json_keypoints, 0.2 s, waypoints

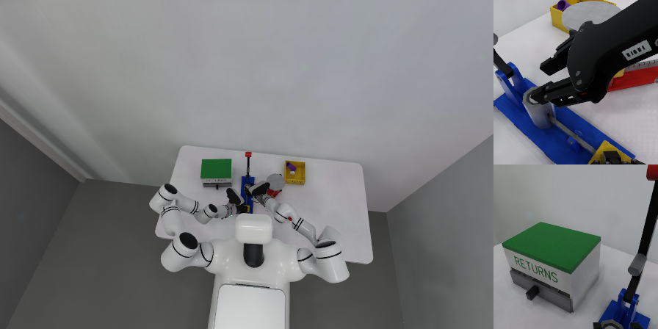R 432 36 111, 65 46 -60, 57 -82 -1, 35. L 333 50 55, 40 -47 -79, -76 -64 0, 0. Camera -170 18 1379, 51 3 -86, 6 -100 0
{"right": {"points": [353.2, -19.0, 183.8, 415.8, 58.8, 111.6, 447.3, 13.3, 111.1]}, "left": {"points": [285.3, 106.8, 149.2, 325.6, 43.9, 54.8, 340.9, 56.7, 54.9]}}

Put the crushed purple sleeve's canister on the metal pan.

{"right": {"points": [364.4, -10.7, 174.1, 428.2, 66.6, 102.3, 459.6, 20.3, 102.2]}, "left": {"points": [283.4, 107.0, 136.8, 322.9, 43.8, 42.2, 338.2, 56.7, 42.1]}}
